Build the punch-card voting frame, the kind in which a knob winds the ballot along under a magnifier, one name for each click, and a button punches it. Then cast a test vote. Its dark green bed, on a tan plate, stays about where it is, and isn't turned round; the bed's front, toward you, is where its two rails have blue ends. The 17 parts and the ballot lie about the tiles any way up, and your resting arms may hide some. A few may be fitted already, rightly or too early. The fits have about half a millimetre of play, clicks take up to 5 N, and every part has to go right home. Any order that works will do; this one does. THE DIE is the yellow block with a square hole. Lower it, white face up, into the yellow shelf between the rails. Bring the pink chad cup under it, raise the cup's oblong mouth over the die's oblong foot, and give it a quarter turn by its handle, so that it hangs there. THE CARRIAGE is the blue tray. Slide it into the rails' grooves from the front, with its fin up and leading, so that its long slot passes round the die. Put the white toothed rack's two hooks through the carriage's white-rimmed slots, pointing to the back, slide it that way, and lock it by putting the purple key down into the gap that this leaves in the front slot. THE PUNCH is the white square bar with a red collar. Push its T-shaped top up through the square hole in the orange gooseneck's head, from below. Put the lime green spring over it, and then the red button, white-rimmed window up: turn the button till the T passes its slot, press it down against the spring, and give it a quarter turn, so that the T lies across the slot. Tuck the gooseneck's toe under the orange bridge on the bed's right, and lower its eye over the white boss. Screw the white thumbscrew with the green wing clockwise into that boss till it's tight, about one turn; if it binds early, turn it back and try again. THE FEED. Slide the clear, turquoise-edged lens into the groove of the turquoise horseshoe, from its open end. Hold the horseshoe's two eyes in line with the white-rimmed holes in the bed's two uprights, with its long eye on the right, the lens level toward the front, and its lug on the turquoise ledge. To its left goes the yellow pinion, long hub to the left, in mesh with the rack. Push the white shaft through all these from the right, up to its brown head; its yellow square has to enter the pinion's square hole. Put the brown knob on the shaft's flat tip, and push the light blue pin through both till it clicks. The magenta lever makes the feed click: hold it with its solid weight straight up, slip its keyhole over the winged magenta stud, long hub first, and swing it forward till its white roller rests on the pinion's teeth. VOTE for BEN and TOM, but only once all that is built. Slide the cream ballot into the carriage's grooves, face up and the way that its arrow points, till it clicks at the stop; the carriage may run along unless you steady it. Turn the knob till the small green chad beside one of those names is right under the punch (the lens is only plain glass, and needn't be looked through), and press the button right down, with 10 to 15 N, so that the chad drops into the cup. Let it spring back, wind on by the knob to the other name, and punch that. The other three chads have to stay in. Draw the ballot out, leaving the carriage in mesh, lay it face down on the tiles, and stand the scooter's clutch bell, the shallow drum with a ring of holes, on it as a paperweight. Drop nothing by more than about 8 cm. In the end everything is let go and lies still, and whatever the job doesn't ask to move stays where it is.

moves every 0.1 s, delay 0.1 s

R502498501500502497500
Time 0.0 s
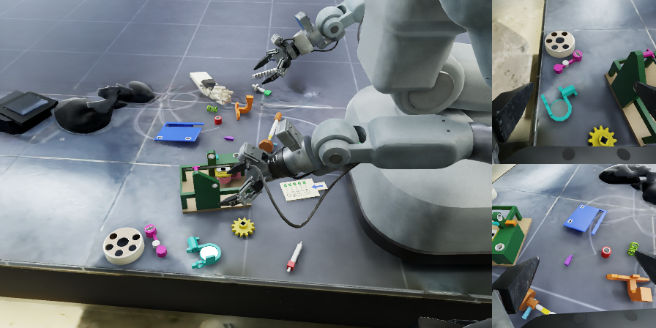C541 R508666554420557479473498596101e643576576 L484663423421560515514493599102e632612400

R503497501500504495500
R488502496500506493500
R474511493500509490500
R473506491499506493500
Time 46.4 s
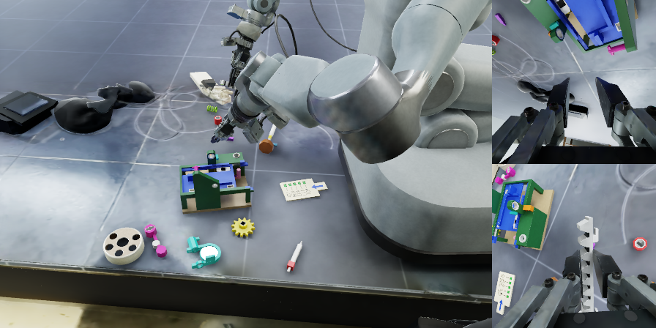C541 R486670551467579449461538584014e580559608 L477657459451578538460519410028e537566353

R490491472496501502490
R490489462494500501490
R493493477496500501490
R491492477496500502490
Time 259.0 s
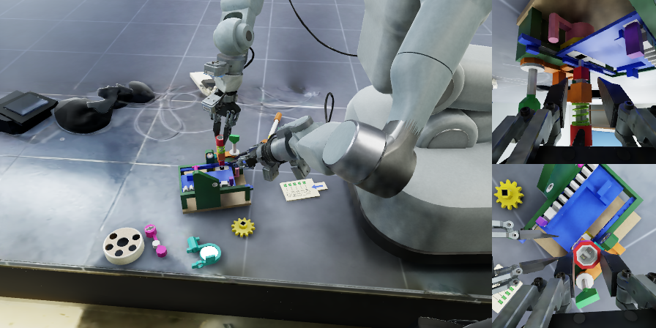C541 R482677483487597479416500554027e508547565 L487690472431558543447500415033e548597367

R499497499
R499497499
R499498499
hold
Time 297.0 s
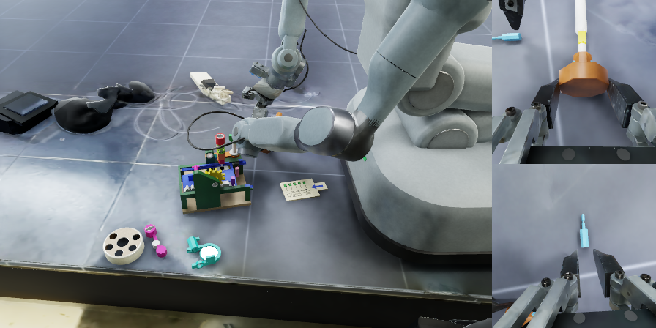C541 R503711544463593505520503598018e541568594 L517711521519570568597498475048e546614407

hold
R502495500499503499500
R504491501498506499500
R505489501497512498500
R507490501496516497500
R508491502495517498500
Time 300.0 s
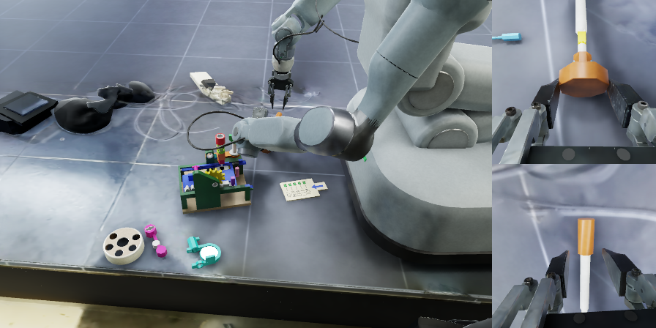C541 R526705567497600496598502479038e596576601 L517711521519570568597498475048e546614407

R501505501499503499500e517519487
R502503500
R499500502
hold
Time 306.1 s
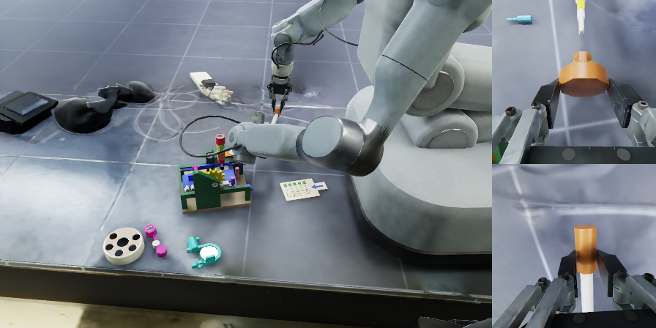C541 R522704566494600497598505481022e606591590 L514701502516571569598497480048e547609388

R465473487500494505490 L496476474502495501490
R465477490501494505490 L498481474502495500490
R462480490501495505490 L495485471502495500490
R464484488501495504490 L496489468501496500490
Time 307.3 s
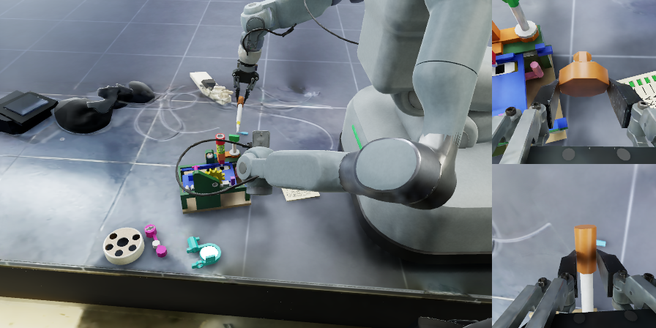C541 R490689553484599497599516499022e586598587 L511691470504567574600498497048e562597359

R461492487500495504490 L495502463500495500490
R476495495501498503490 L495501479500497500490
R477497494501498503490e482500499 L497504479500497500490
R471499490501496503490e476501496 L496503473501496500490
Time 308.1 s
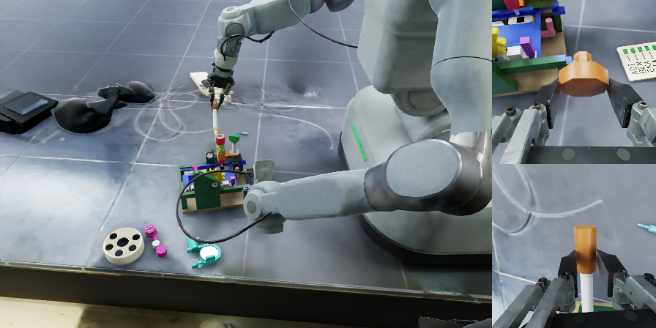C541 R464689540475597495595526514022e568603579 L509695444495565576600498509048e570592352

R477505487501496504490 L496516467500494500490
R488505490501498502490 L495517473500494500490
R494505493501498502490 L497516478500494499490
R493503494 L496512483500495500490e507506503
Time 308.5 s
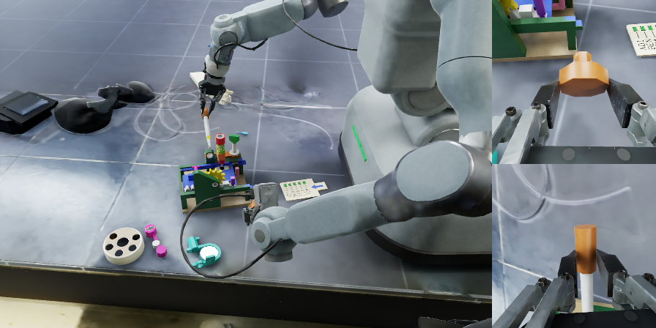C541 R460692536472596495594528518022e564605576 L508700435490565575599497516048e573592351

R495502495 L497509487500497500490
R495499497 L498508491
R496497501 L497508494
R496497502 L498508496500499500490
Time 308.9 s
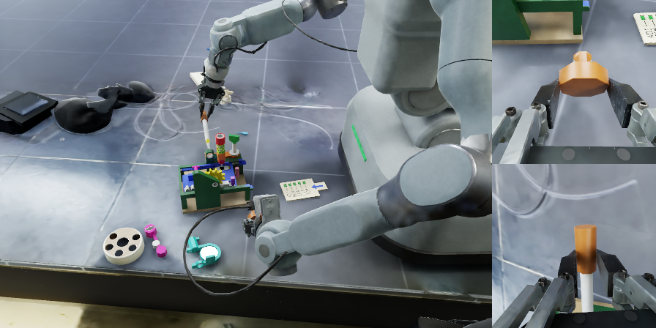C541 R460693534472596495594528519022e563606575 L508704431488565575598497518048e574594352

R496497502 L498507496
R497497502 L499507496500499500490
R497497502 L499507496
R497498501 L499506497
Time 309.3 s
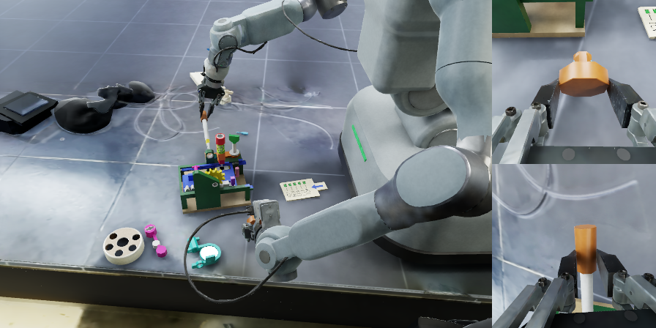C541 R459693535472596495594529518022e563606575 L507707430487564575598497520048e573595354

R498498500 L499503498
hold
hold
hold
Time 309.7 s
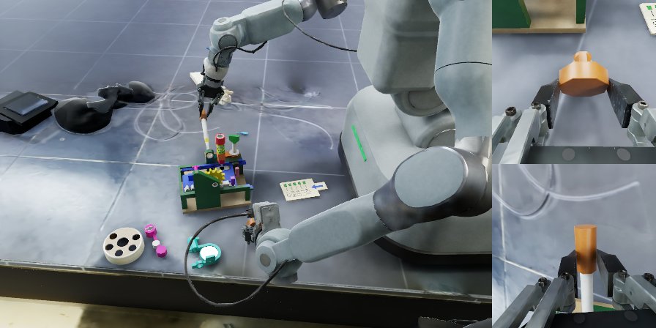C541 R459692534471596495594529518022e563606575 L507707430487564575598497520048e573596354

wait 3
L500504499500499501490
L500506499
L501508499
L500506500
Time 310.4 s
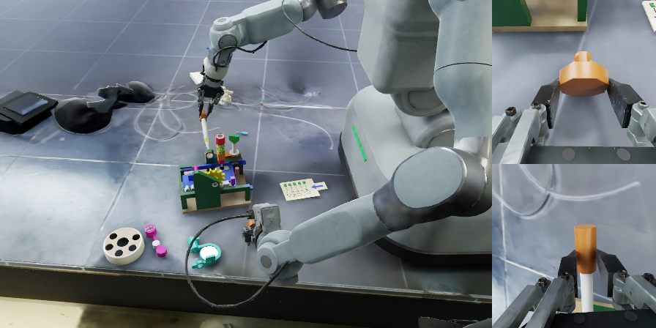C541 R459692534471596495594529518022e563606575 L507709430486564575598498520048e573596355

L501505500
L500502500
hold
hold
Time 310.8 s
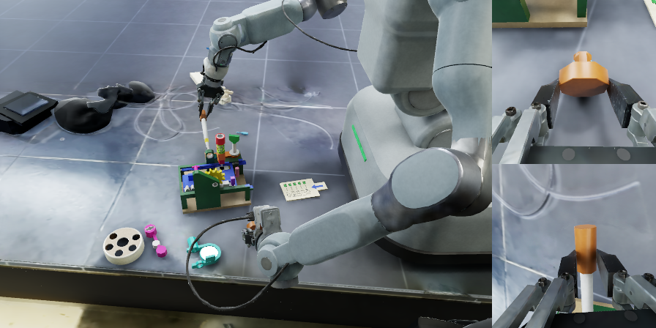C541 R459692534471596495594529518022e563606575 L507710430486564575598498520048e573597356

hold
L500500500500500501514
L500500500500500501509
L501500500500500500507
hold
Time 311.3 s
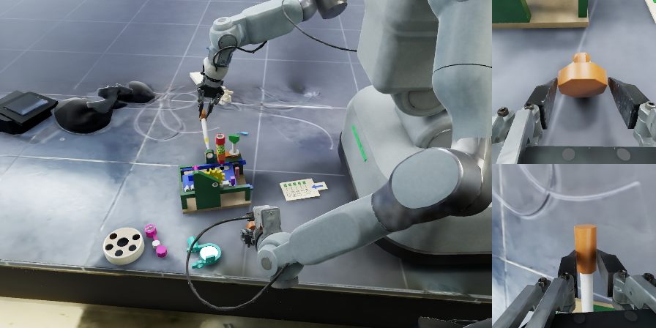C541 R459692534471596495594529518022e563606575 L507710430485564575598498520056e573597355

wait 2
L501497496
L502494492
L503489486
L503484483
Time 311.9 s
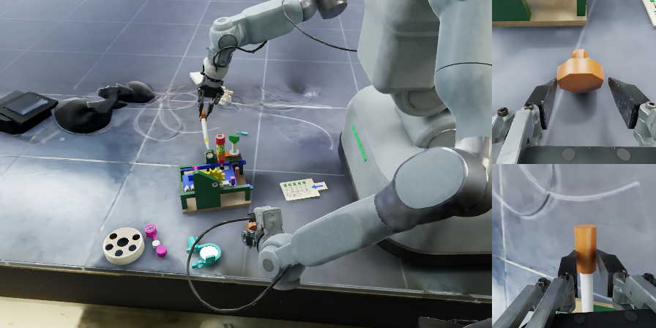C541 R459692534471596495594529518022e563606575 L509708427486565575598498520056e574595354

L500489489
L499496498
L499498503
L499499502
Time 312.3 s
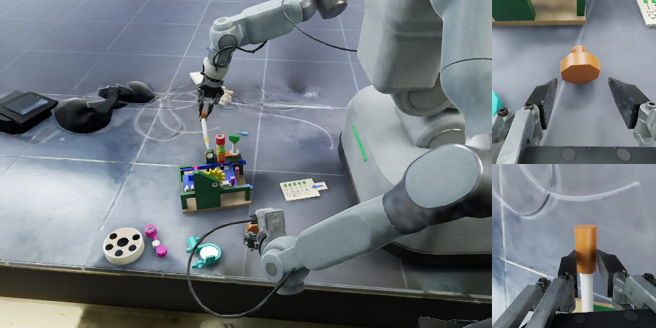C541 R459692534471596495594529518022e563606575 L509706423486565575598498520056e575592351

L499499502
L498499502
L499499501
hold
hold
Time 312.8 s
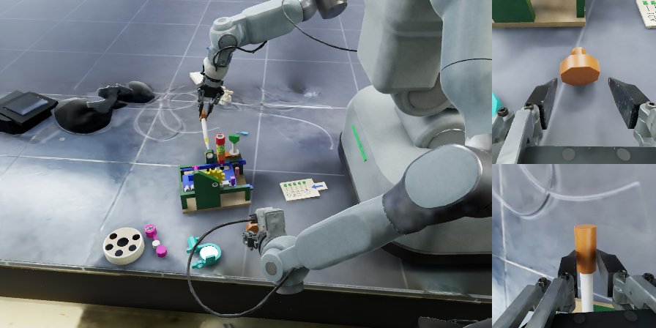C541 R459692534471596495594529518022e563606575 L509705424485565575598498521056e576591350

hold
L499497496499497499500
L500494493499494498500
L499493491498488496500
L499494492497484495500
L499493495497484495500
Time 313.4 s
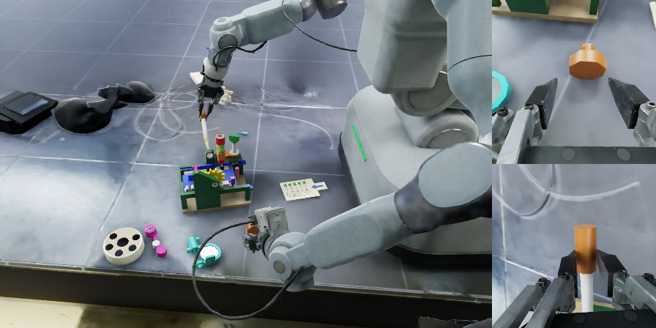C541 R459692534471596495594529518022e563606575 L507703420476568569593494537056e580588348

L497493497498484494500
L494493497498483494500
L493494495497483495500
L492494496497484495493
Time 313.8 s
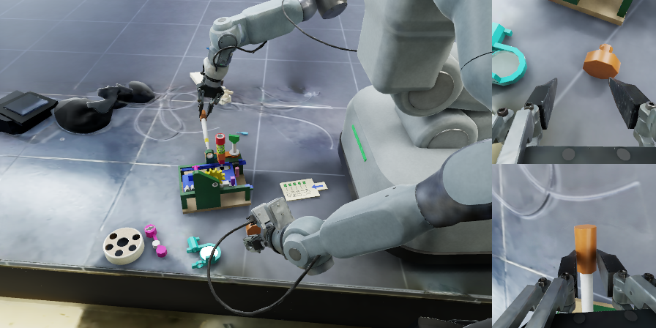C541 R459692534471596495594529518022e563606575 L504701418465573559579489560056e585585345

L491494497498484494493
L488493496498483495490
L488494495497483495493
L488495496497483494491
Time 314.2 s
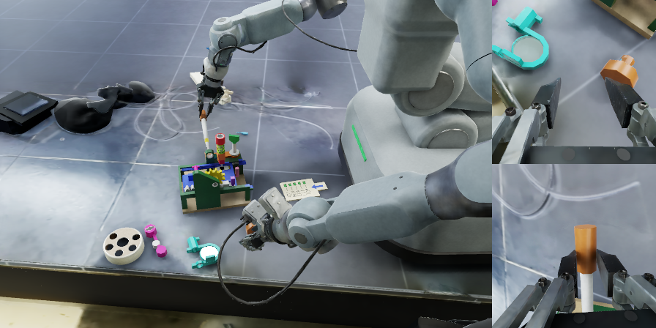C541 R459692534471596495594529518022e563606575 L499699416458579545559486579045e587585344

L486495497497483495494e507511507
L486495498497484495491e507514509
L486496498498483495493
L485496497498483495491
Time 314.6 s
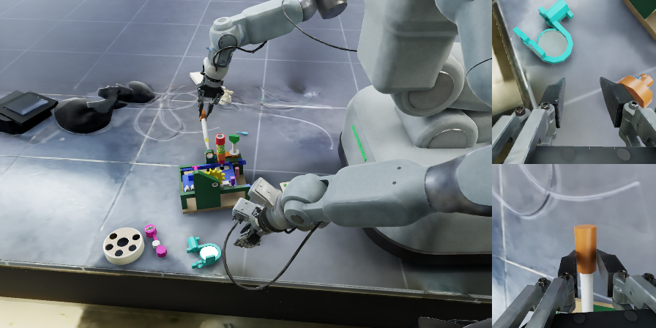C541 R459692534471596495594529518022e563606575 L492698414455584530535486592035e589589348

L486497497497483495494
L485497496497483495492
L487497498498483495495
L487499496497483495500e488516515
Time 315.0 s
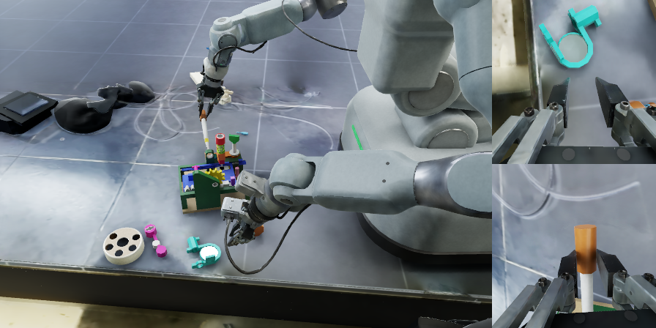C541 R459692534471596495594529518022e563606575 L487698412457589515509488599026e588597354

L487500497497483495500e483515515
L487502497497484495500
L490504497497483494500
L491505495497483495500
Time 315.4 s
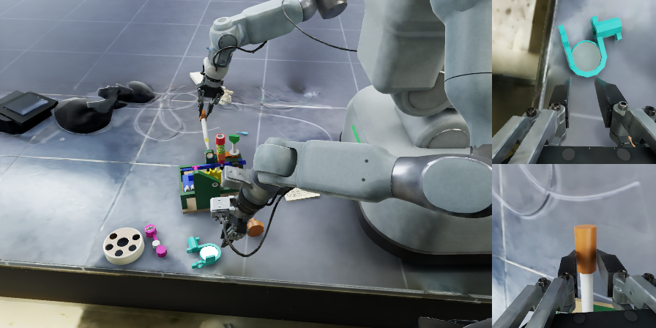C541 R459692534471596495594529518022e563606575 L482698411463593500482492598026e583604361

L492505497497486496500e482509514
L495505496498489496500e481502506
L495505497498494498500
L497508498498496498500
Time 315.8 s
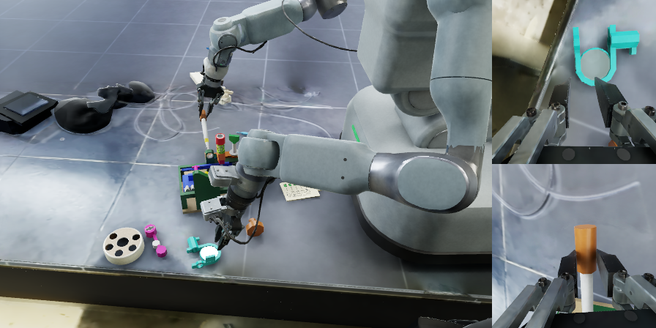C541 R459692534471596495594529518022e563606575 L478700410468594493466496594026e578608367

L499509498499496498500
L499505498499497499500e491498499
L500502497e493496496
L499501498
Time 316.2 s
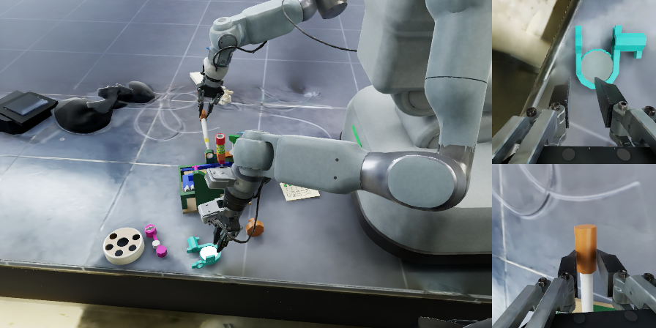C541 R459692534471596495594529518022e563606575 L478702410469595490462497593026e575609369

L501501498
L501501498
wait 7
L498506498
L495512497500500501500
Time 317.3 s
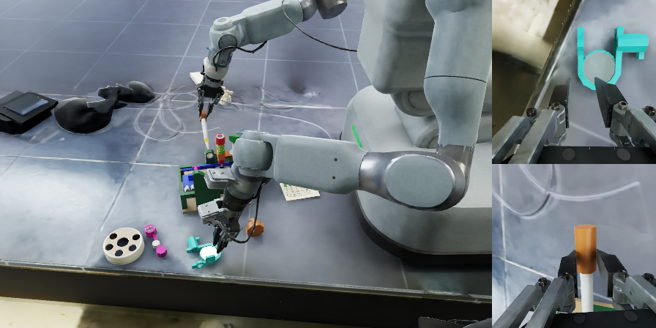C541 R459692534471596495594529518022e563606575 L477703409470595490462498593026e574609369

L495514498
L497513499
L497508500e494498498
L498506500e494497498
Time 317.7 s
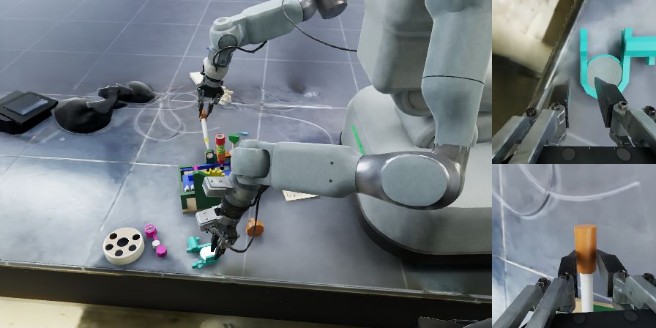C541 R459692534471596495594529518022e563606575 L476708408469595490462498593026e573609369

L497506500
L498507499
L498506501
L497506501
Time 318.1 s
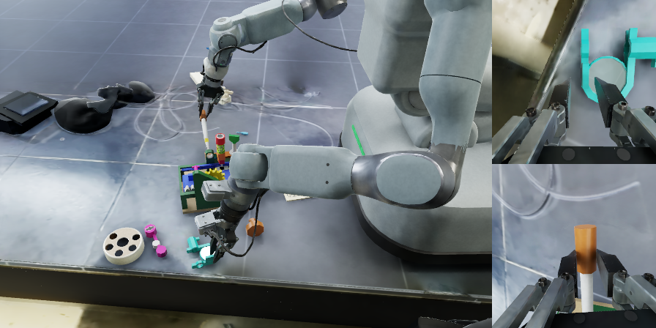C541 R459692534471596495594529518022e563606575 L475710407469595489462498593026e571609370

L497506502
L498504502501500500475
L499501502501500500475e497498498
L500500502500500500486
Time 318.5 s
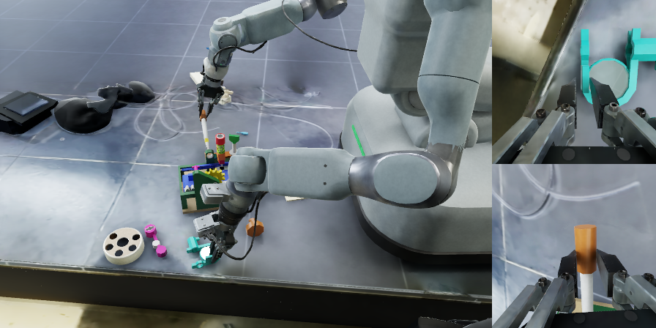C541 R459692534471596495594529518022e563606575 L475712408469595490462497593008e571609370

L500500501500500501494
L500500501500500500494
L500500501501501500494
hold
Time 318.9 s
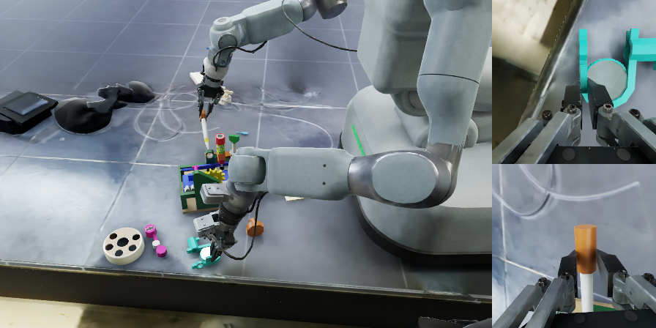C541 R459692534471596495594529518022e563606575 L474712408469595490463497593008e570609370

hold
hold
hold
L500488502
L500476503
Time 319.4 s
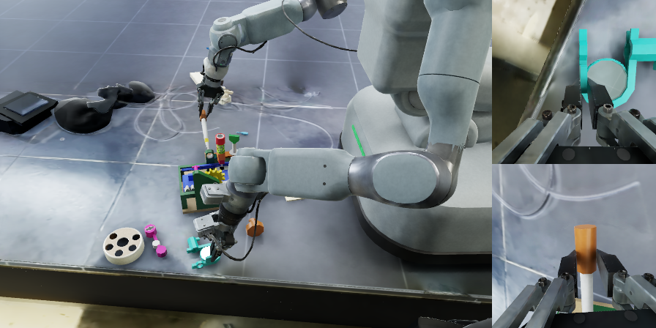C541 R459692534471596495594529518022e563606575 L475711408469595490463497593008e571608369

L498458509
L499448515500502500494
L498444524501504500494
L497445527502504500494
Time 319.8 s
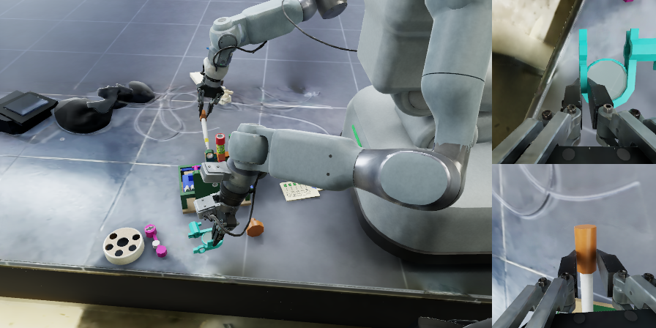C541 R459692534471596495594529518022e563606575 L476693412471595490464499593008e570606366

L498448532501504500494
L498450534501503501493e478493500
L500455543502504500493e472493503
L500459542500505500493
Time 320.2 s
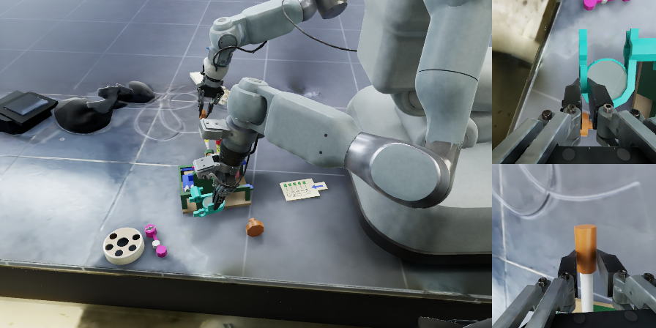C541 R459692534471596495594529518022e563606575 L477673425473596492468498595008e563604367

L501471544501504500493
L501480539501503500493e460481501
L502484533e450467494
L498488518499503501493
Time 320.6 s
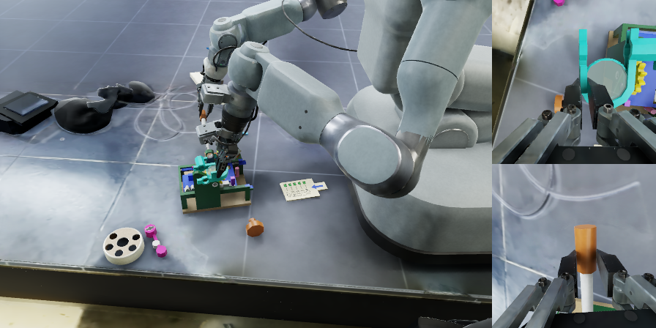C541 R459692534471596495594529518022e563606575 L478663442473596495471497596008e549600370

L499495521500504500493
L502500530500503499493
L502500537500503499493e466486518
L499500520e474484509
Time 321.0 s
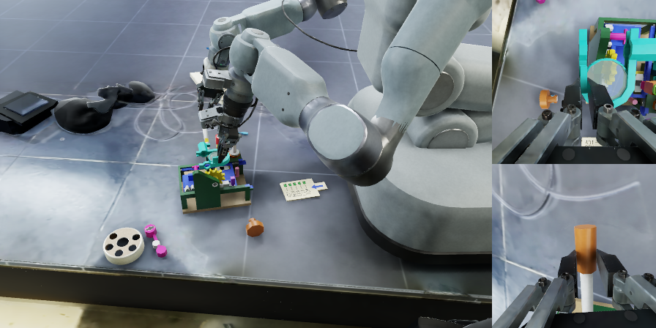C541 R459692534471596495594529518022e563606575 L480663454475597496475497597008e539595374

L498508516499502500493
L499515518500502499493
L501516521501503499493e485495514
L499513514e483490509
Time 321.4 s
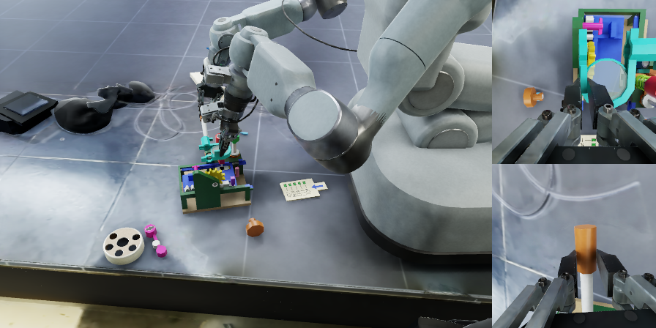C541 R459692534471596495594529518022e563606575 L480668462476597498478497598008e533593378

L497509510499502500493
L498509507
L499509504
L499508503e488489503
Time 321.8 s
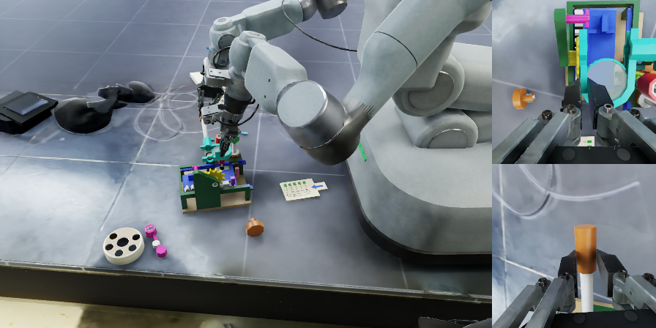C541 R459692534471596495594529518022e563606575 L480671465476597498480497598008e529591381

L499508503e486485503
L495505501
L498507502
L499507503
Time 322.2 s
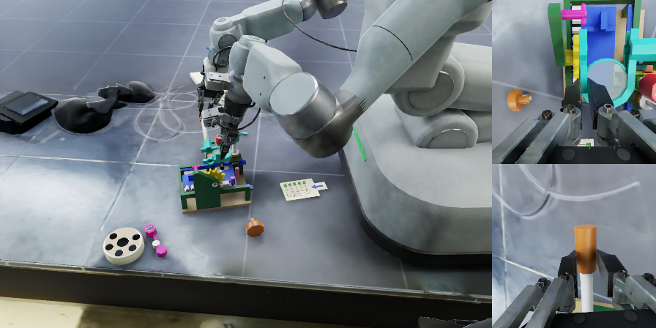C541 R459692534471596495594529518022e563606575 L480674466476597498480497598008e526588382

L499504501e492492503
L499502501e492491502
L496499499
L498500500
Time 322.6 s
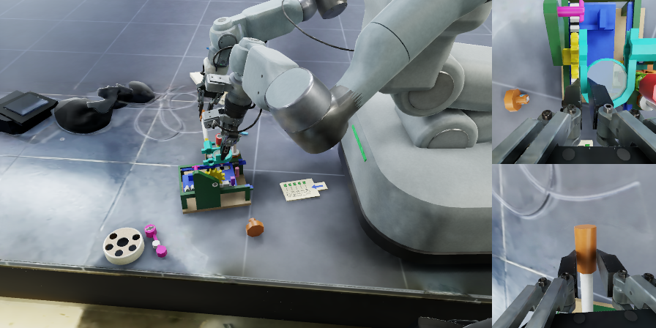C541 R459692534471596495594529518022e563606575 L480675466476597498480497598008e525587382

hold
hold
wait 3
L500503500
L501507501
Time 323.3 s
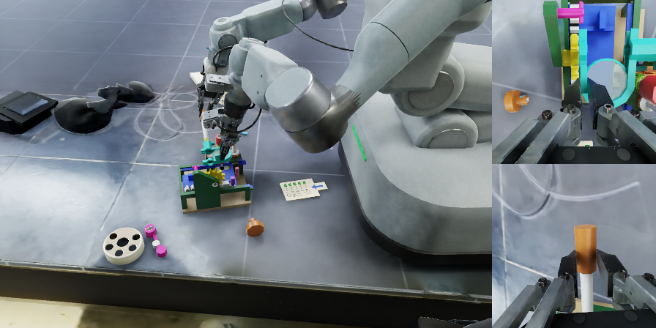C541 R459692534471596495594529518022e563606575 L479675467476597498480497598008e524586383

L502510500
L502510500e494494503
L502509500500499499493e492492503
L500508499
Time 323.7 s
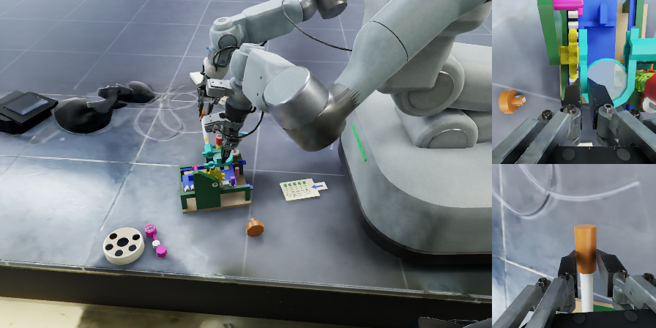C541 R459692534471596495594529518022e563606575 L480679467476597498479497598008e524586383

L501507500
L502506500
L502505501
L502504500e494493502
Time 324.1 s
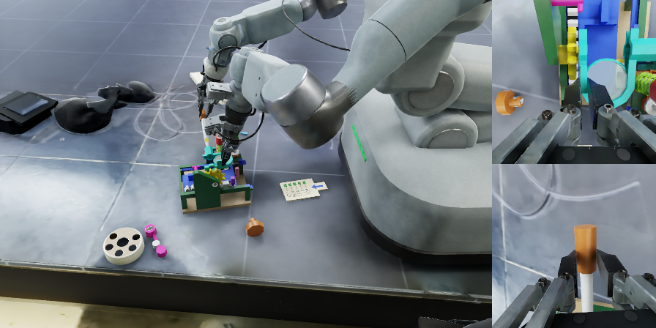C541 R459692534471596495594529518022e563606575 L480681467476597498479497598008e522585384

L501503501e492491503
L499502500
L500504500
L501505500
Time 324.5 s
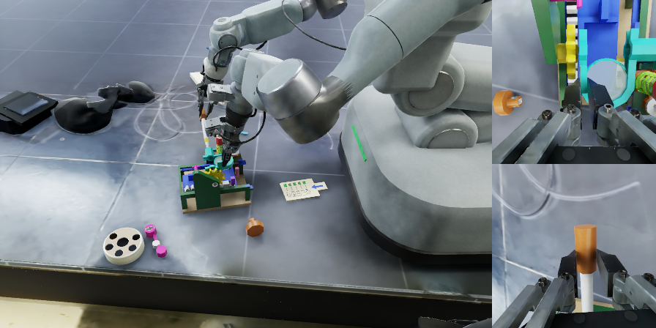C541 R459692534471596495594529518022e563606575 L480682468476597498479497598008e521584385

L501506500
L501506500e496496502
L501506500e495495503
L499504499
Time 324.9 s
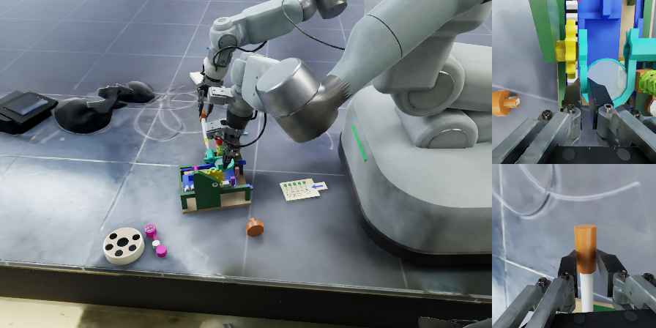C541 R459692534471596495594529518022e563606575 L481685468476597498479497598008e520584386

L500505500
L500506500
L501506500
L501506500
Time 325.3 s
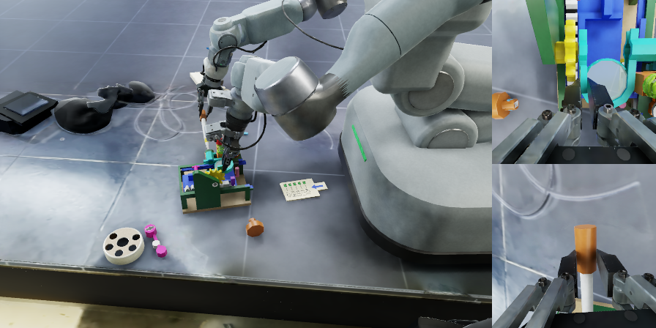C541 R459692534471596495594529518022e563606575 L480687468476597498479497598008e520583386

L501504500
hold
hold
hold
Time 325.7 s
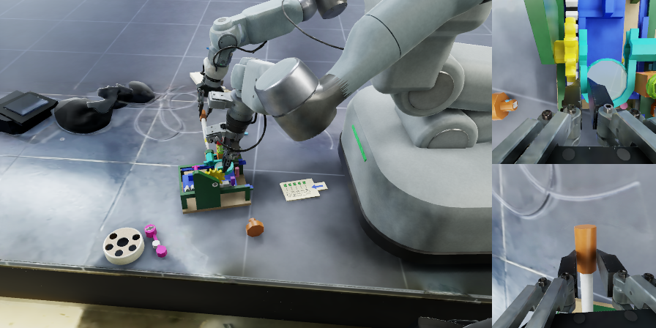C541 R459692534471596495594529518022e564606575 L481687468476597498479497598008e520584387

R501500498499498501490
R501500495499498503490
R502500495
R502500494
R501500494
